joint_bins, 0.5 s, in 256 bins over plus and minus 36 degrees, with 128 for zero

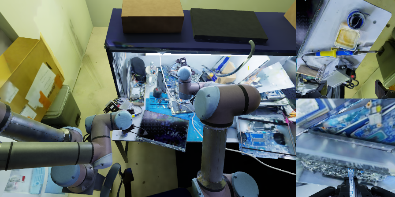R joints 101 -51 99 -183 -110 20, 756 -203 104, 72 -21 -65, 29 96 0, 10. L joints 17 -108 143 -121 -56 -98, 351 214 122, 53 23 -82, -40 92 0, 87. Camera -85 32 992, 54 3 -84, 8 -100 2

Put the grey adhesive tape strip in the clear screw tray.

129 128 128 128 126 127 63 128 128 128 128 128 128 254
